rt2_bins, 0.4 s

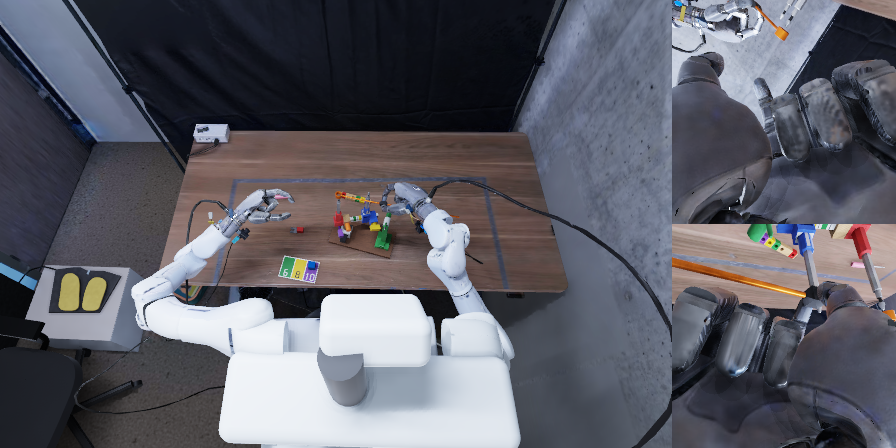R 481 -86 282, 14 51 -85, -96 27 0, 11, tips -47 -155 235, -45 -173 236, -25 -147 137, -3 -149 133, 15 -155 126. L 445 204 321, -18 -96 -22, 97 -21 13, 35, tips -73 145 228, -73 188 228, -35 153 129, -16 156 127, 5 164 120. Camera -160 41 1321, 48 2 -88, -1 -100 -2

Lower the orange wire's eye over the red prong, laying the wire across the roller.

0 128 129 120 128 128 128 255 128 128 128 128 128 128 128 128 128 128 128 128 128 128 128 128 128 128 128 128 128 154 128 128 128 128 128 128 128 128 128 128 128 128 128 128 128
